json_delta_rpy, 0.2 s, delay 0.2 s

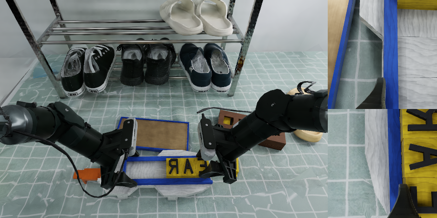R 247 -61 71, 1 50 -86, 100 -1 0, 47. L 246 113 58, 0 -55 -83, -100 -1 0, 74. Camera 2 35 527, 69 0 -72, -1 -100 0

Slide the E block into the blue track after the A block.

{"right": {"position": {"x": 0.0, "y": 6.0, "z": 0.0}, "grip": 0.04}, "left": {"grip": 0.53}}
